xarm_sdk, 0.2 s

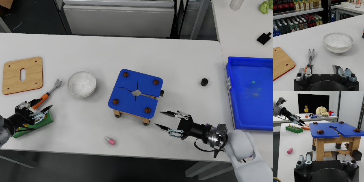R 464 -53 91, 34 90 -27, 94 -35 3, 51. L 508 413 61, 76 -36 -54, -46 -89 -5, 52. Camera 167 14 896, 45 3 -89, 7 -100 0
right.set_servo_cartesian([463.8, -52.5, 91.2, 174.2, -74.5, 75.2])
right.set_gripper_position(485)
left.set_servo_cartesian([508.2, 412.6, 60.8, -174.7, -57.5, -31.7])
left.set_gripper_position(494)

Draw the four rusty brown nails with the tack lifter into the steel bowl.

right.set_servo_cartesian([468.3, -40.0, 91.9, 176.9, -75.4, 78.6])
right.set_gripper_position(413)
left.set_servo_cartesian([513.7, 430.9, 56.1, -176.1, -56.1, -31.6])
left.set_gripper_position(441)
